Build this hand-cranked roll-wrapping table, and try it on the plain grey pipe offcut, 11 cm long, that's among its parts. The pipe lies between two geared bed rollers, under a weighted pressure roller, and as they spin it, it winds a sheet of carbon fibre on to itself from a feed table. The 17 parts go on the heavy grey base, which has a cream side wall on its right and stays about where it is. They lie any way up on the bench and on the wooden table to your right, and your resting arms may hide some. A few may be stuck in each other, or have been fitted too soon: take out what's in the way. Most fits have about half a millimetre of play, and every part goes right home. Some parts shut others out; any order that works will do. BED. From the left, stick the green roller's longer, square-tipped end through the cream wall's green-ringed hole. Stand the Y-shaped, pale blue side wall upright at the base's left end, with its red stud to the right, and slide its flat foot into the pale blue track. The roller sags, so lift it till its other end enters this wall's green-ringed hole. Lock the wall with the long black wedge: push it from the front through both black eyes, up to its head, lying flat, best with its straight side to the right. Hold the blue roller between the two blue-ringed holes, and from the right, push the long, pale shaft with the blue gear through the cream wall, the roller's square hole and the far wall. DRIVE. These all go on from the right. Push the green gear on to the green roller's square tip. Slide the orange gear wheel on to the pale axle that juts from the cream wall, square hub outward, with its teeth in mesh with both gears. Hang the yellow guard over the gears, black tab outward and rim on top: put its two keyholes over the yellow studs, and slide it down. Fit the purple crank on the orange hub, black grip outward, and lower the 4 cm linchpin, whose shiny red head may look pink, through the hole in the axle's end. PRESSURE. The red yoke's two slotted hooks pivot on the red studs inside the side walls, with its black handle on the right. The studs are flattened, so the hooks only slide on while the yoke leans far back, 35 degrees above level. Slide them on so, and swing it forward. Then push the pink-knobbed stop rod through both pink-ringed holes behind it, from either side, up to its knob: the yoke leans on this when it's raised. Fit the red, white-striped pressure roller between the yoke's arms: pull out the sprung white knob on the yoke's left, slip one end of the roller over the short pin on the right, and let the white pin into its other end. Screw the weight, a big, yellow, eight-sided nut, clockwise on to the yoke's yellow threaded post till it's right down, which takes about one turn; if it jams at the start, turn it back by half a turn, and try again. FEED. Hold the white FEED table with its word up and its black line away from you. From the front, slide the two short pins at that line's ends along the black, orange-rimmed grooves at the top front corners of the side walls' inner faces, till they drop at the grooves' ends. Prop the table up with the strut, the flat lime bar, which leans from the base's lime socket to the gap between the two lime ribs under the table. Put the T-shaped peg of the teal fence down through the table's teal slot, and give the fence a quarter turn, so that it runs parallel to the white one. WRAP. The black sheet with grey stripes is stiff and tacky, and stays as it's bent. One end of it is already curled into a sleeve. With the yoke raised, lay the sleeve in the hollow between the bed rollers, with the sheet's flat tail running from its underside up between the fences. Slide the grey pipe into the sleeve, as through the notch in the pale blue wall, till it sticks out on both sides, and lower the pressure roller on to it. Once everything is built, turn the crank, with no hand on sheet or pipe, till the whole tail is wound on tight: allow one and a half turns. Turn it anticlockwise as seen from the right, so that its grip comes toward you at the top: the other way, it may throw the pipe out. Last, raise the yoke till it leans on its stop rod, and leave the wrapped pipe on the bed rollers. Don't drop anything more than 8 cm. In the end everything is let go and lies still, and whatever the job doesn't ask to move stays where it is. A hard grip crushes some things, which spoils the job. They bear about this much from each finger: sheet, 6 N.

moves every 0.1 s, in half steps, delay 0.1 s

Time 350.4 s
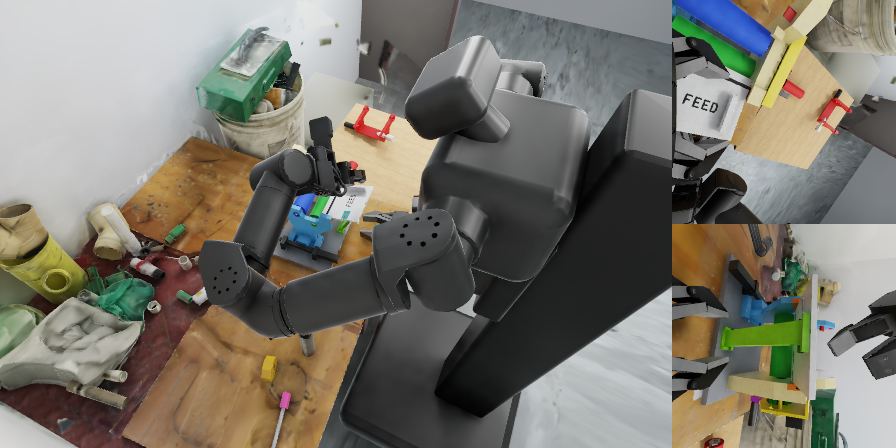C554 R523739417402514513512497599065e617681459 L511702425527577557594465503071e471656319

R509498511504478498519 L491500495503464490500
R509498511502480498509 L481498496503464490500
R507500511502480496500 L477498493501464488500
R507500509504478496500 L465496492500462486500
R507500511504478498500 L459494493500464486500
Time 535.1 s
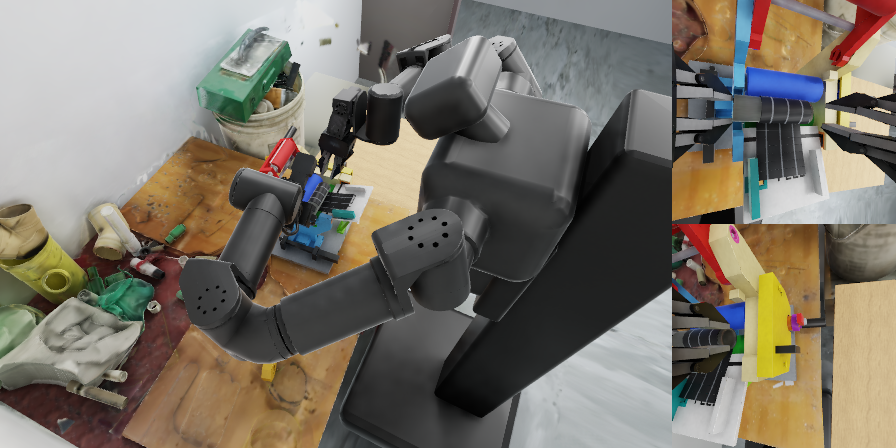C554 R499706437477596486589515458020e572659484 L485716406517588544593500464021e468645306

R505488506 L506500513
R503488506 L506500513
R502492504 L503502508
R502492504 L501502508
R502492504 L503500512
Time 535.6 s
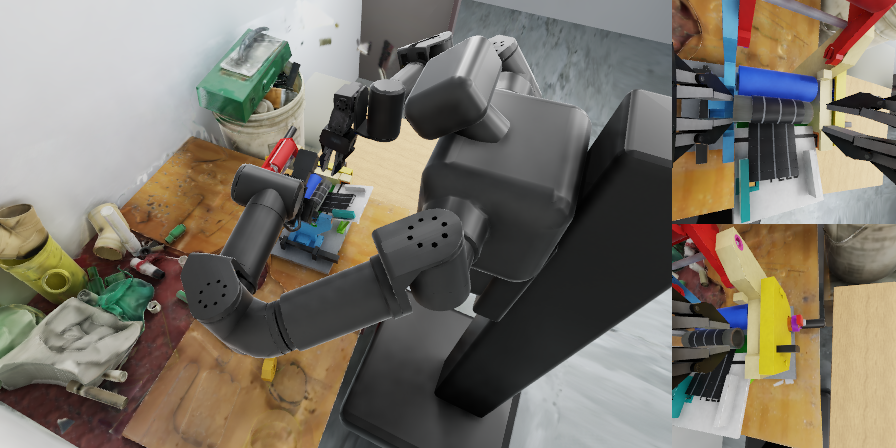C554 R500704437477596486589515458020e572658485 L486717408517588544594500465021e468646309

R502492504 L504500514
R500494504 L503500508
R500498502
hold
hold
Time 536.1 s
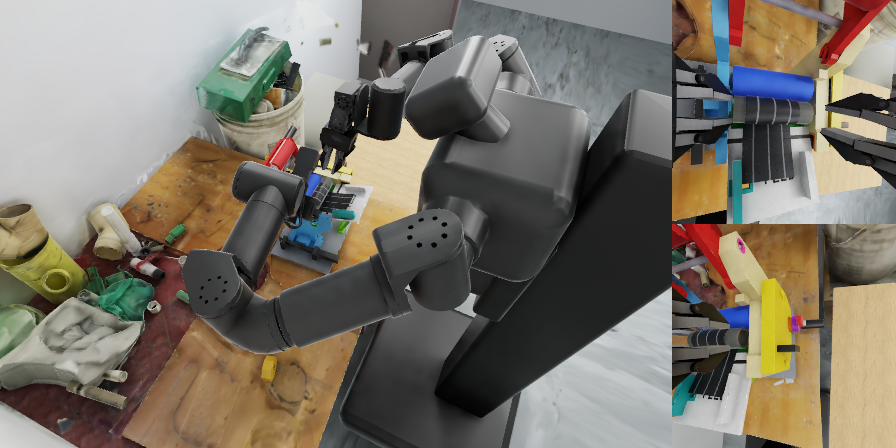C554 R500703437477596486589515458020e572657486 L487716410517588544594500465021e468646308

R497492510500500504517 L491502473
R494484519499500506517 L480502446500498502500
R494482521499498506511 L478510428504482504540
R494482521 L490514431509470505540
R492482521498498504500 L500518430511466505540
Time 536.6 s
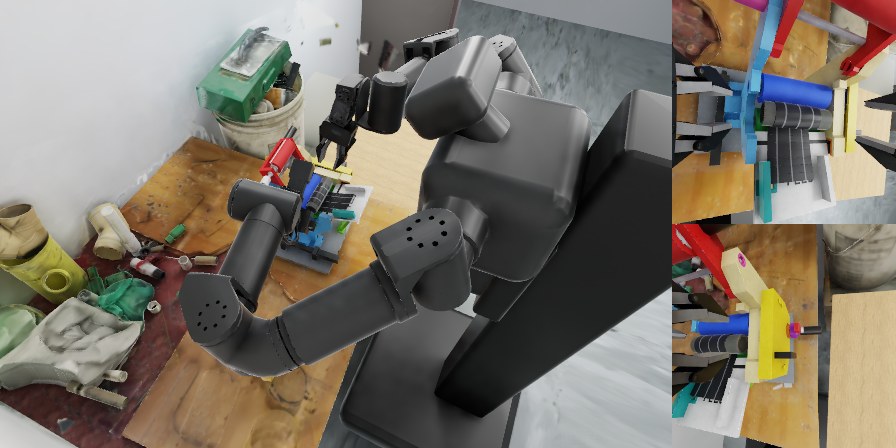C554 R499699441474595485589518459036e576656487 L482718398508587548597504476052e472646296

R492482521499498506500 L501516434511466505527
R493482523499500506500 L501518434511466505515
R492482521499500506500 L503518435511466505506e555510417
R491482523499498506500 L505520433510464503500e560504421
R493484523499498506500 L503520433510464503500
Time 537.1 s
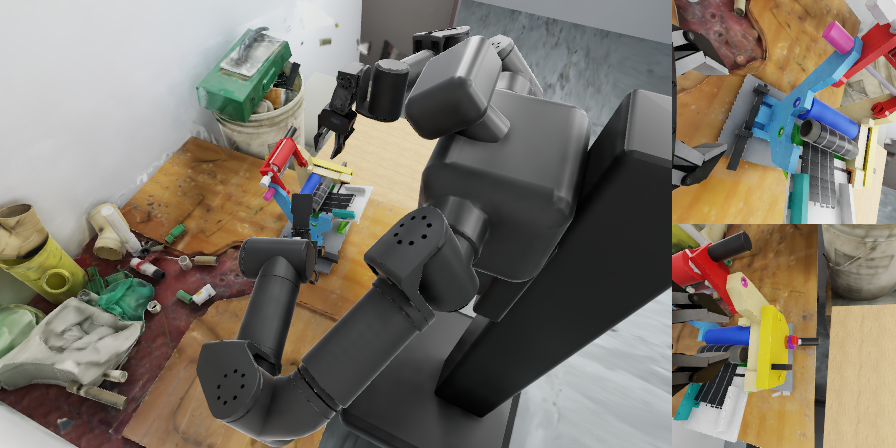C554 R497694445469594482589522461036e581655488 L481722382486581557599511509078e484648275

R491484525499500506500 L502522431511466505500
R491484523499500506500 L504522431511466505500
R487484524499498506500e518512496 L506524429508464503500
R486486522497498506500e515516494 L506524429508464503500
R486490520497498506500 L506524431510466503500
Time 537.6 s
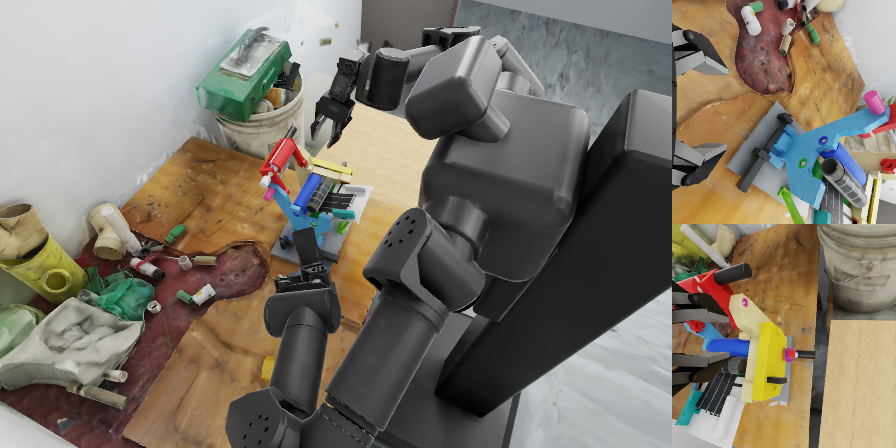C554 R494690451465591480589526462036e585655489 L479725366461573557589514543078e496644261

R484490520497498506500 L506526429510466503500
R482490522499500506500 L504528427509464505500
R480490522499500508500 L504526427509464505500
R480492520497498508500e507522489 L506526429508466503500
R480494520497498506500e505526487 L504526427508464503500
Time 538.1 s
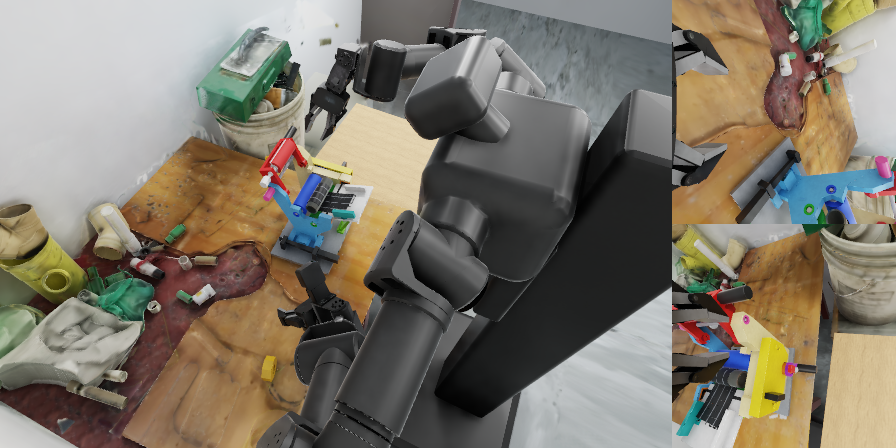C554 R490687455459588478588532464036e587656488 L478729349440563548570512570078e502643256

R479496514497498506500 L502526429508464503500
R478494517497498506500 L505526433511466505500
R476496517497498506500 L503526433511466505500
R476496517497498508500e497522488 L505530433508466503500
R479496514499498508500e496526486 L503526439509468505500
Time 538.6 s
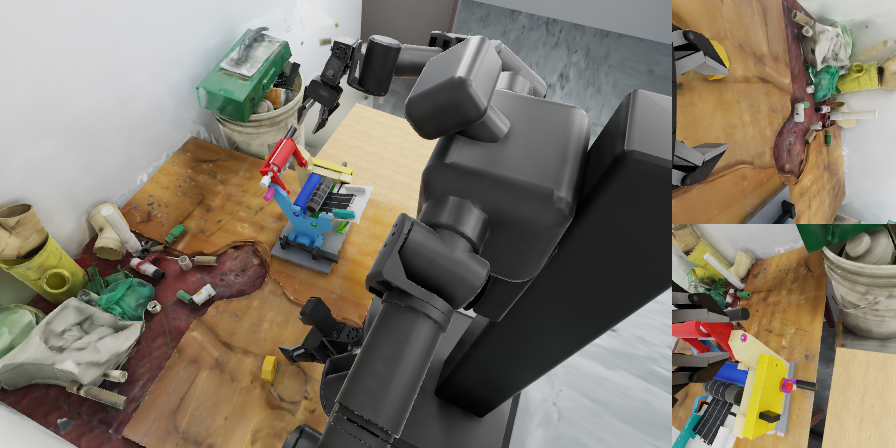C554 R484685459454585474587536466036e588660486 L477734332423556531542507591078e505648256

R483500512496498504500 L502524449509474505500
R485500510498498504500 L502520460506480503500
R493500507 L502512478502490502500e514512498
R492498505 L502510482502492500500e516510496
R492498505498500502500 L500508480504490502500
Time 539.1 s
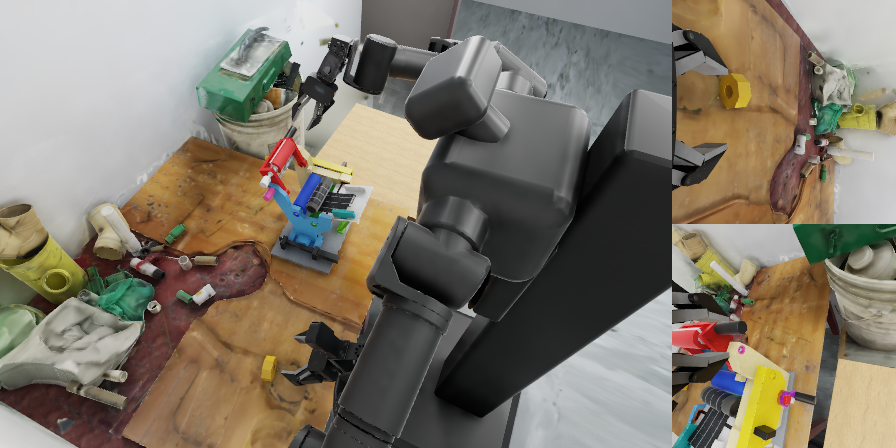C554 R481685461452583473586539466036e587663484 L477738323417552521526503597078e508654257

R492498505e495514491 L500510480504488502500
R492500505e497516490 L500508484502492502500
R494502501498498502500 L501506488502494502500
R496500502 L499504488502494502500
R496500504 L499504490502494502500
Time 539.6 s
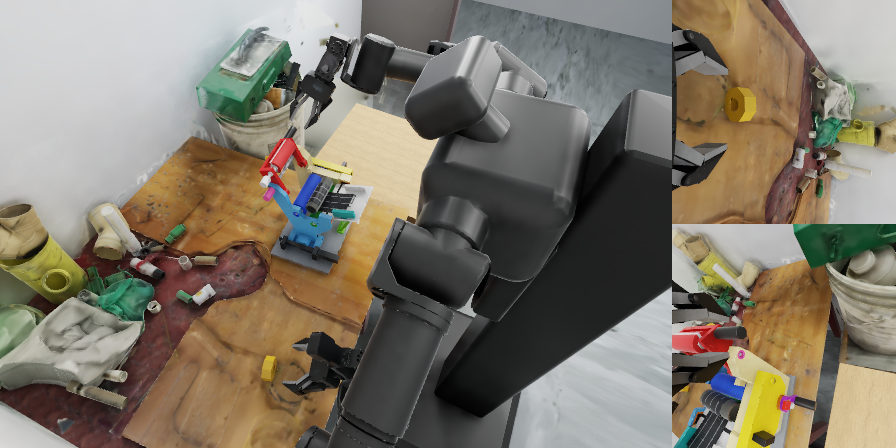C554 R480685462451582472586540467036e586664483 L477740318415550515518501598078e509657258

R494500505 L499504490502494502500
R494498503 L499504492502494502500
L500502496
hold
hold
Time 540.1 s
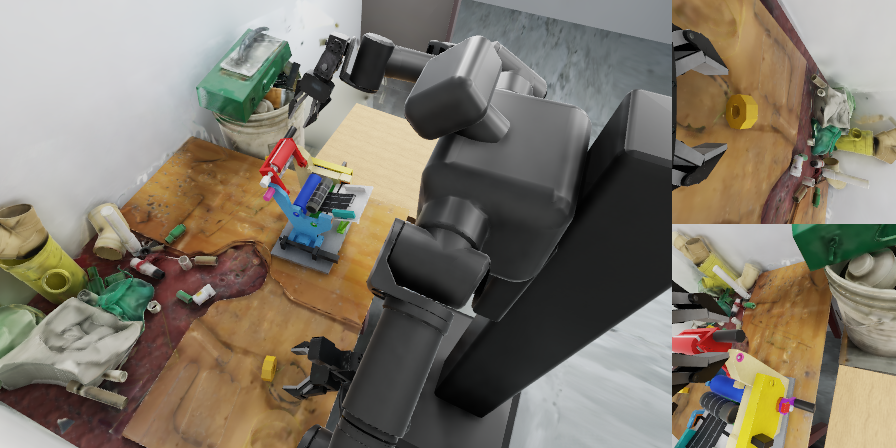C554 R479684463451582472585540467036e585665483 L477741316414549512514500599078e510658258

hold
R491514495500500502500 L480514504500502500495
R485524492 L465524508500502500495
R487528491 L463520508
R487524493 L471516507
R487520493 L474514505
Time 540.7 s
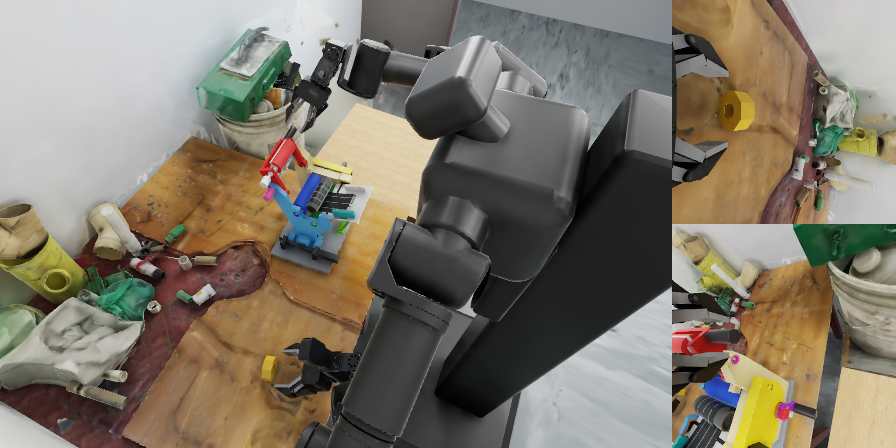C554 R476689461450582472585541467036e584666482 L471745318414550513515500599074e509660260

R487516493 L476512505
R489512495 L480510504
R492510497 L484508504
R496506498 L490504503
R496506498 L492502503
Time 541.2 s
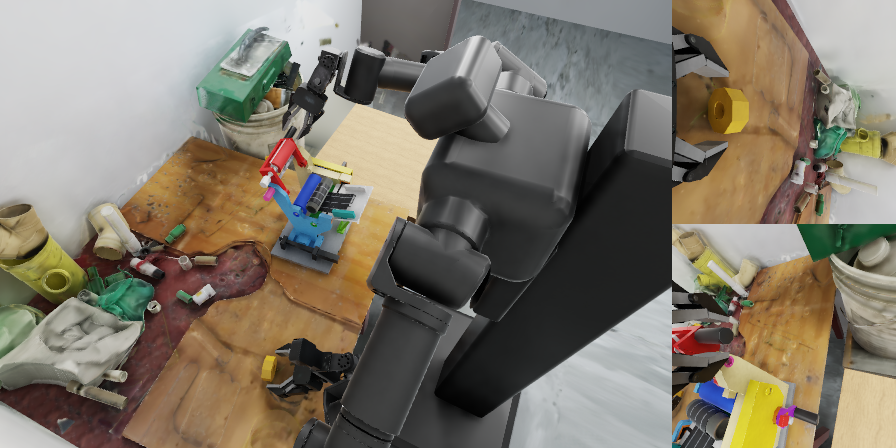C554 R474692460450582471585540467036e583668481 L466747318414549513515500599074e508661261

R494508499 L490504503
R492510497 L488506503
R492510499 L488506503
R494506499 L492504503
L496502502
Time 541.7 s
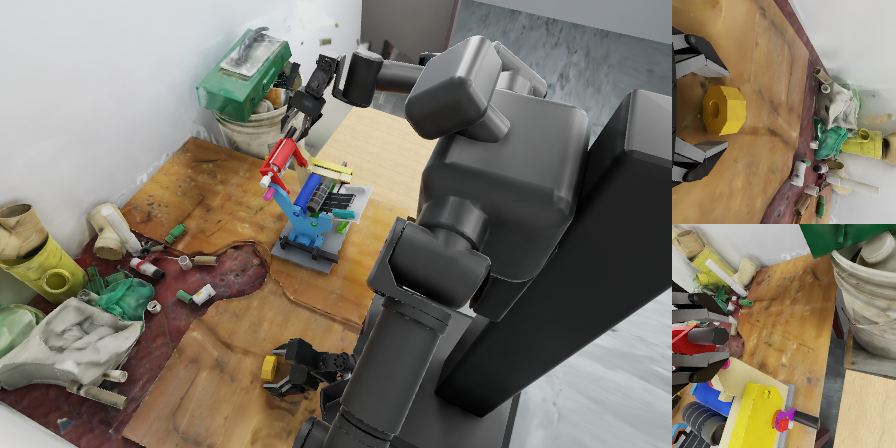C554 R473694459450582471585540467036e582669480 L464748319414549513515500599074e508662261

hold
hold
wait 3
R500500500500500502478 L498500500500500500460
R500500500500500500478 L498500500500500500460
R502500500500500500485 L500498500500500502460
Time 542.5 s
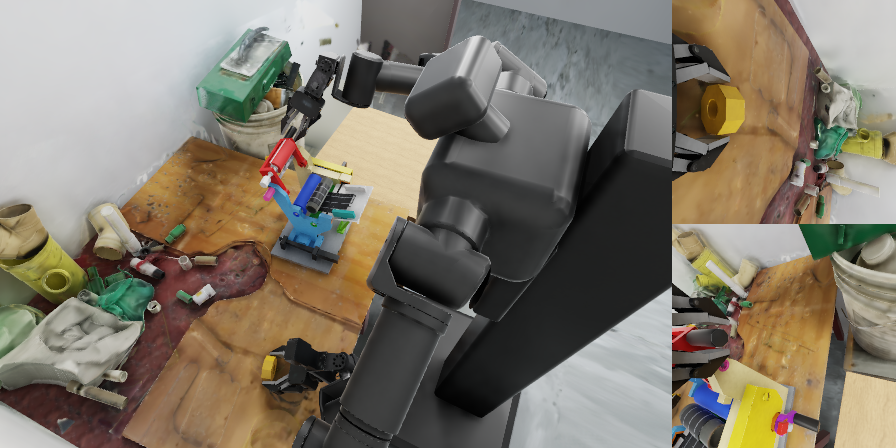C554 R472694459450582472585541467019e582669480 L464749319414549513515500599052e508662262

R502500500500500500495 L500500500500500500460
R502500500500500500495 L500500500500500500460
R500500500500500500495 L500500500500500500460
R500500500500500500505
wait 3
R504496500500500504507 L500470502500502500490
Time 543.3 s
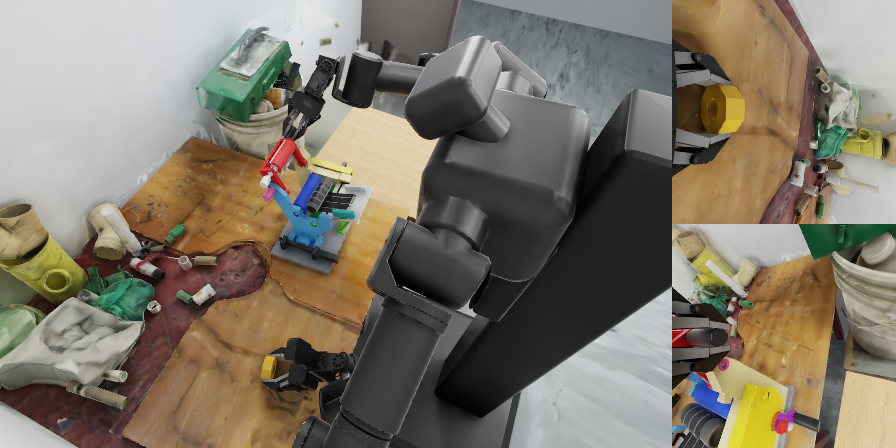C554 R472694459450582472585541467019e583669480 L464749319414549513515500599052e508661261

R508494497503500506500 L501440506498504502490
R510492497503500506500 L497432506498504502490
R513490494503500512500 L499444526491516505490
R519488492506500515500 L501450542485528508490
R527488489508500517500 L502458550483532508490
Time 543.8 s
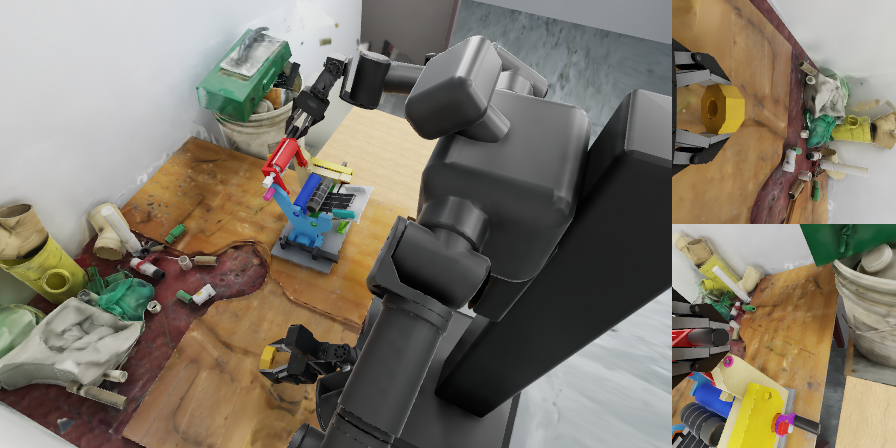C554 R475692458442577475581550468019e589669480 L465736324415548520528509596052e506652257

R533488486508498519500e558518481 L501466548481532508490
R537494486508498519500e566520477 L502468550483532510490
R539498486506500519500 L500466550483532510490
R541504485508500519500 L500466550483530510490
R540508483508500521500 L498464551483530510490
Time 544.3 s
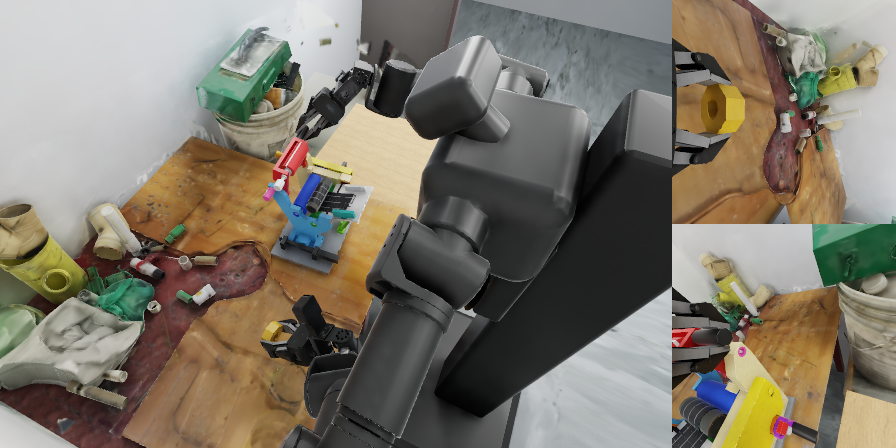C554 R483689455428566480569567473020e605670476 L467730336420548536553529580052e504645256

R540516483508498519500 L500464550483532510490
R542520483506498517500 L498464551483532510490
R540526483506500517500 L497466549483532510490
R541532485508500517500 L497464547483532510490
R539536486508498517500 L495464541481530510490
